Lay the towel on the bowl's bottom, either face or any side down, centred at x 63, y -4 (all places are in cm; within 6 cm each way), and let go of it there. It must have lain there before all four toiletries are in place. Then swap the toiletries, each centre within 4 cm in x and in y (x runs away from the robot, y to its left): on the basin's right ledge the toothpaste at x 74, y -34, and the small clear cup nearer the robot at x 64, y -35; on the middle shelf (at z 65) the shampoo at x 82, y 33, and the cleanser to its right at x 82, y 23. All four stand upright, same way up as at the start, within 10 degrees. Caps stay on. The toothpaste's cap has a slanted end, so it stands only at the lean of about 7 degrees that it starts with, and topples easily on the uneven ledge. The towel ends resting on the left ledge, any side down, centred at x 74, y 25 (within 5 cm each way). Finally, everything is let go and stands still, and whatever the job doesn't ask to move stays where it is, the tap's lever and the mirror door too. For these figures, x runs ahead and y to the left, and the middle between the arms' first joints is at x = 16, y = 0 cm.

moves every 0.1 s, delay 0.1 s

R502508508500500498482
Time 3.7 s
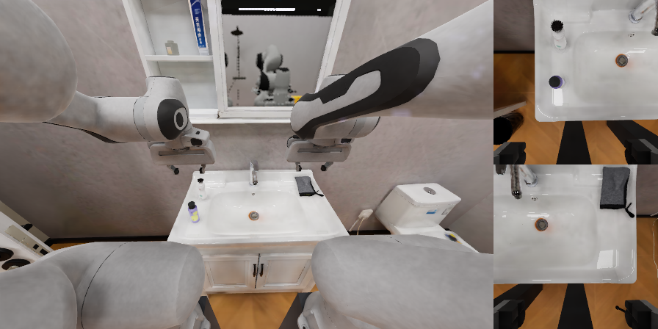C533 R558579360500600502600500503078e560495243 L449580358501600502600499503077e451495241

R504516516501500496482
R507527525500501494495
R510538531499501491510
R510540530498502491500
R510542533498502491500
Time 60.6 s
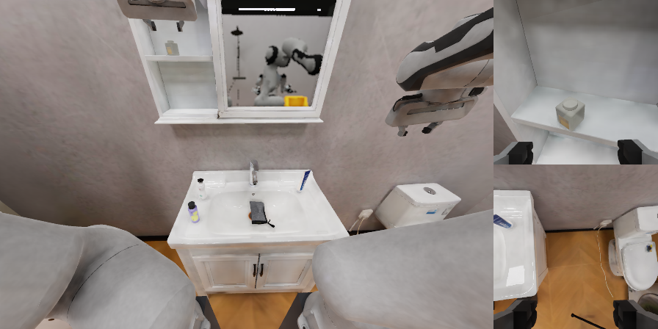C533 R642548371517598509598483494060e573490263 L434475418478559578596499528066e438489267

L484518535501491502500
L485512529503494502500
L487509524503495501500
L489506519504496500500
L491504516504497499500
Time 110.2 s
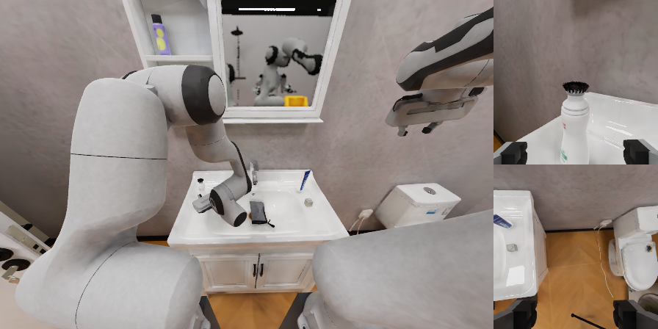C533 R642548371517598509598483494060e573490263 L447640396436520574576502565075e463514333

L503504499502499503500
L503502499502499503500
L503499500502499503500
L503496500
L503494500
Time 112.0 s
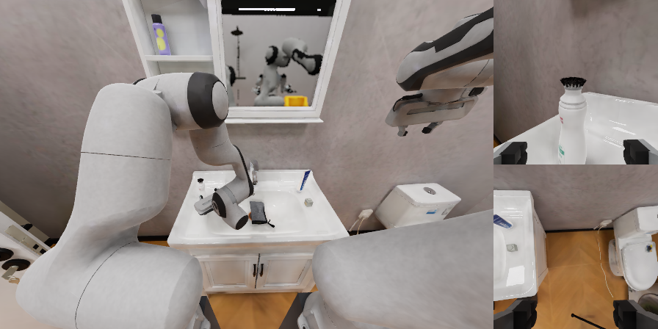C533 R642548371517598509598483494060e573490263 L448641396435517574576502565075e464517335

hold
hold
hold
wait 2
L492501509
L484504517
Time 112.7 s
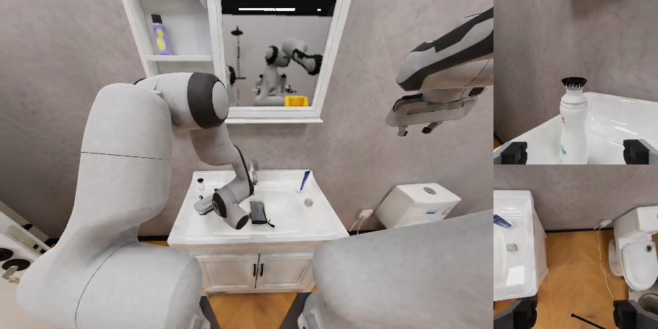C533 R642548371517598509598483494060e573490263 L448641396435517574575503566075e463517335

L476507526499500500500
L471510530
L474513528
L477514525498502499500
L483513521498502499500
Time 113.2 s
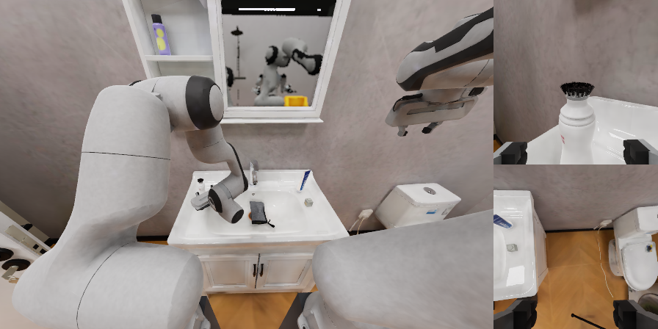C533 R642548371517598509598483494060e573490263 L441641403433516572574504568075e460518337

L487512519498503499500
L490510517498503499500
L491508514498503499500
L492508512498503499500
L491507512498503499500
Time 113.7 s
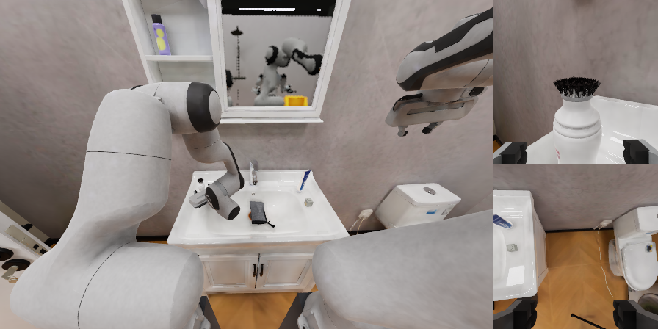C533 R642548371517598509598483494060e573490263 L437643408432516572573504568075e458521339

L491507512499504498500
L490507513499503498500
L492507511499503498500
L494507508499503498500
L496507506498503499500
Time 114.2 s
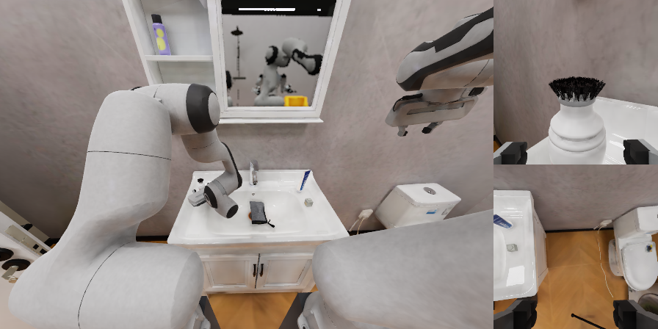C533 R642548371517598509598483494060e573490263 L435644410432516572573504568075e457521340

L497506505498504499500
L497506505498504499500
L497505505499504499500
L497505505499503499500
L497505505499503498500
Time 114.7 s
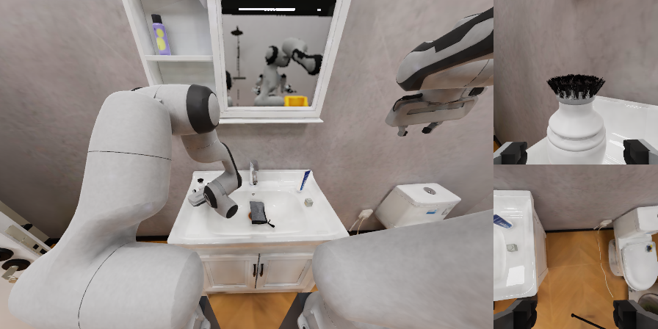C533 R642548371517598509598483494060e573490263 L434644411432516572573505568075e457522340

L497505505499503498500
L497505505499503498500
L497505505499503498500
L497505505499503499500
L496504504
L497503502
L499503502
L500502501
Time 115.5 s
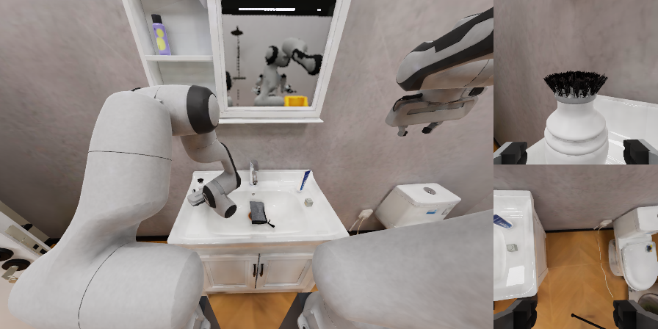C533 R642548371517598509598483494060e573490263 L434645411434517573574505567075e457522340

L500502502
L500502501
L500502501
L500502501
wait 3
L499501501500501499494
L499500501500500499494
L499500500500500499489
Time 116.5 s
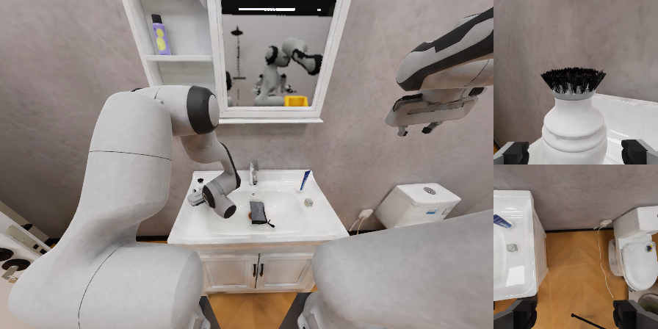C533 R642548371517598509598483494060e573490263 L434645412434517574575505566068e457522341

L500499500501500499489
L500499500501500499489
L500499500501500499489
L500499500501500499489
L500499499501500499489
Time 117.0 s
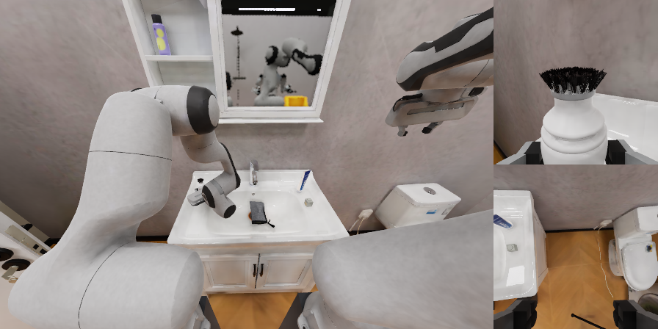C533 R642548371517598509598483494060e573490263 L434645412435518574575505566043e457522341

L500499499501500499489
L500499499501500499494
L500499499501500499494
L500492499501500499494
L500485499500500499504
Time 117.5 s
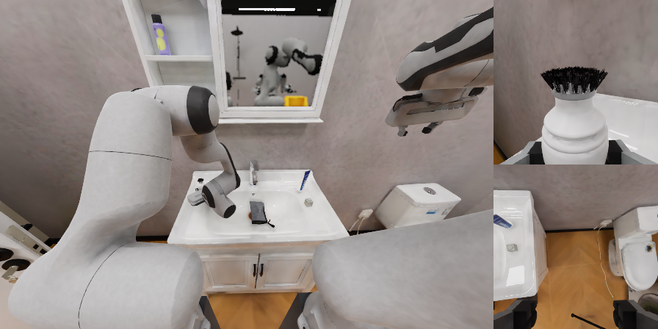C533 R642548371517598509598483494060e573490263 L434645412435518574575505566041e457522341

L500478499
L500470499
L501458497
L502449494
L503439489
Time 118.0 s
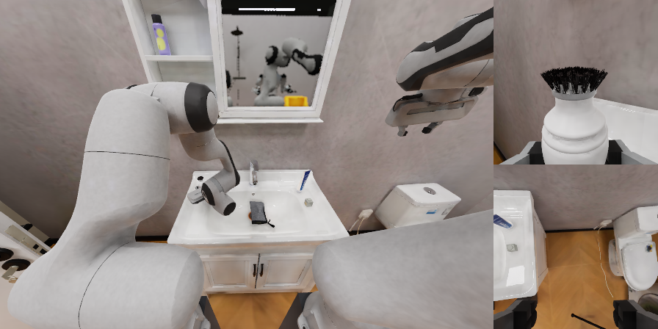C533 R642548371517598509598483494060e573490263 L434642414435518574575503566041e456519338

L504432485
L504437482
L503445480498498502500
L501461480498498502500
L501475482498498502500
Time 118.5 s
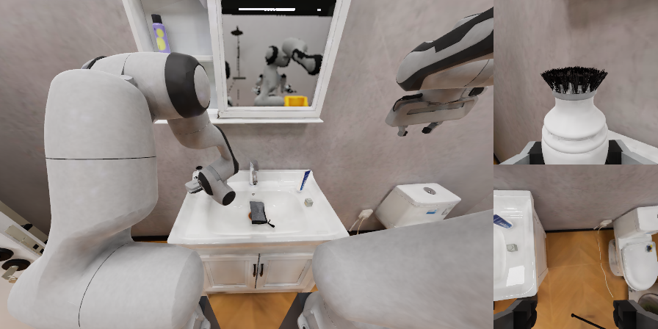C533 R642548371517598509598483494060e573490263 L435625414436517575576502564041e456509328

L501485484498498502500
L501490486497498502500
L501490487497498502500
L501489488498498502500
L501489488498498502500
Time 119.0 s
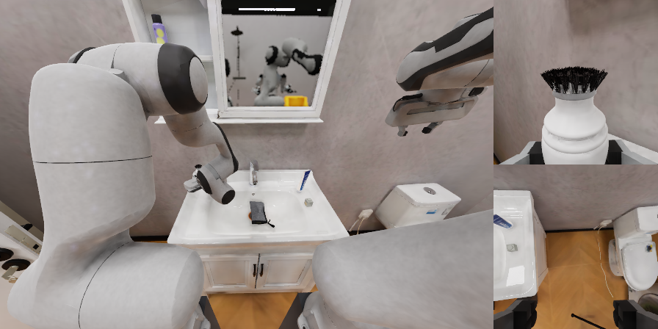C533 R642548371517598509598483494060e573490263 L435623413436517575577502564041e455506325

L501489488498498502500
L501489488498498502500
L501489489498498502500
L502488490498498502500
L502489492
L501491494
L500493495
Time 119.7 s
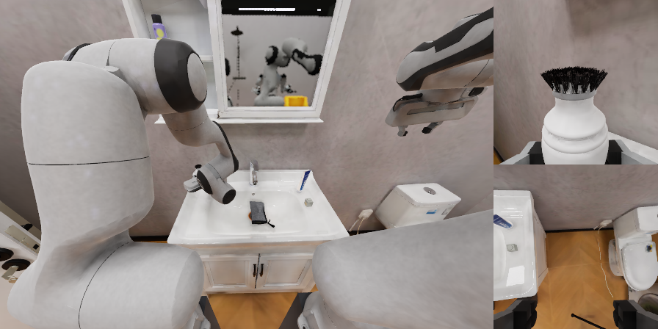C533 R642548371517598509598483494060e573490263 L435622411435518574576504565041e455505324

L500494495
L500494496
L501494496
L501495497
L501496497
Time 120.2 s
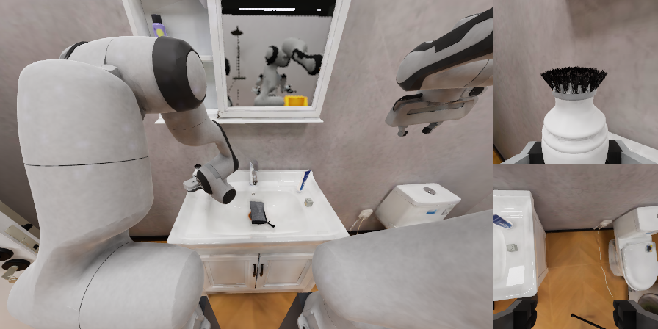C533 R642548371517598509598483494060e573490263 L435621411435518574576504565041e455504323

L501496497
L501496498
L502484497
L503471495499501500500
L504457494498502500500
L505447492497502499500
L504443490497502499500
L504442488498502500500
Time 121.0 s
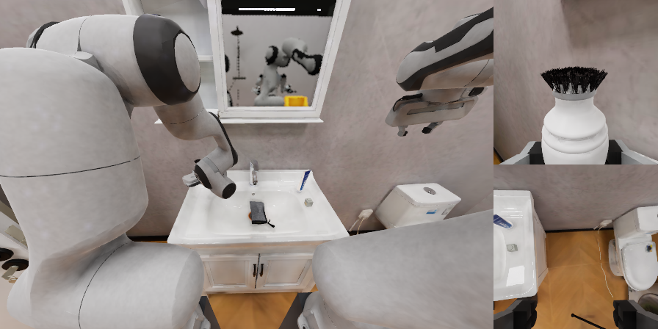C533 R642548371517598509598483494060e573490263 L436612411436519575577506564041e455499315

L504444487498503500500
L504446487497503500500
R495506502 L504448488497503500500
R489512504 L504447489497502500500
R484518506 L504447489498502500500
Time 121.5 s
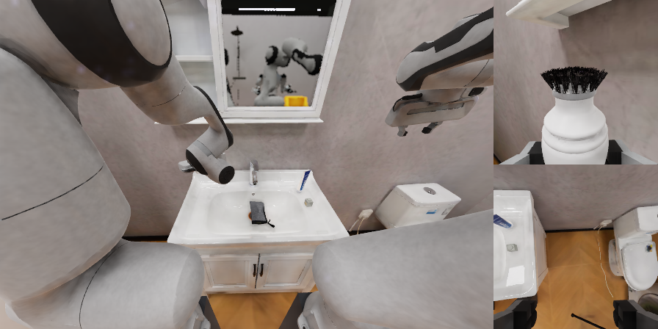C533 R642549371517598509598483494060e573490263 L438592409439522576579508561041e453491296

R475526508 L504447489498503499500
R469531509 L503448489498503499500
R466534510 L502448489498503499500
R464536510 L500448489498503499500
R465536509502502499500 L500448489498503499500
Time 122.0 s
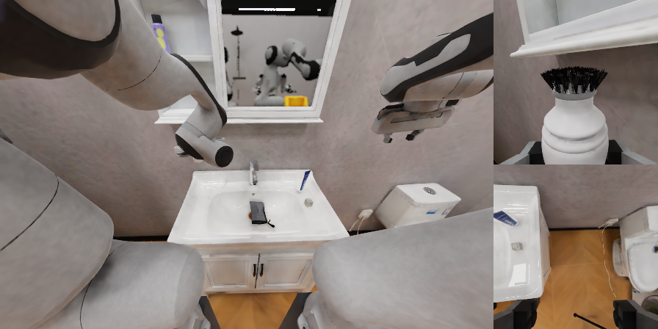C533 R635557374516598508599484496060e573490264 L441574407443524578582509557041e453488279

R465535509502502499500 L500449489498503499500
R466535508502502499500 L500449489498504499500
R466534509502502498500 L500448490499505499500
R466534509502502498500 L500448491499505499500
R465535509502502498500 L499447492499505498500
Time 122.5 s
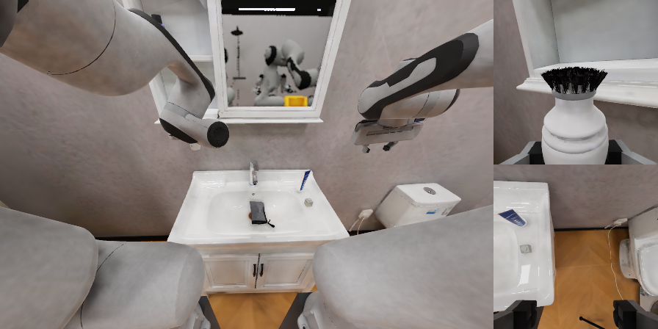C533 R623569378515599508599485496060e572490266 L442556404447527581585510552041e452489264

R465535508502502498500 L499446493499506498500
R466535508502502498500 L499446495500506498500
R466535508502502498500 L498445495500507498500
R466535508502502498500 L498446495501507497500
R465535508502502498500 L497446495501508497500
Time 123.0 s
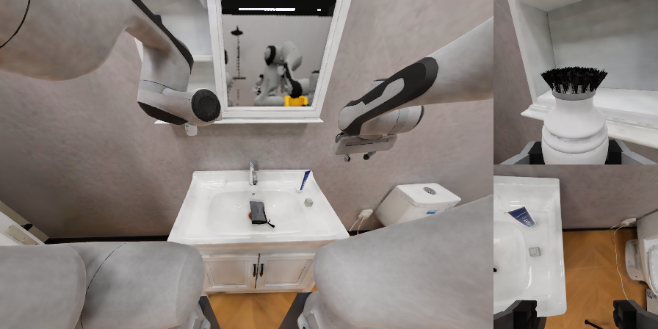C533 R611582381515599508599485496060e571489271 L443538401454529584589509545041e451491252

R464535508502502498500 L496446496501508497500
R464535507502502498500 L496446496501509497500
R464534507 L496448497502509497500
R463534505 L496449499502509497500
R462535505 L496449502503510498500
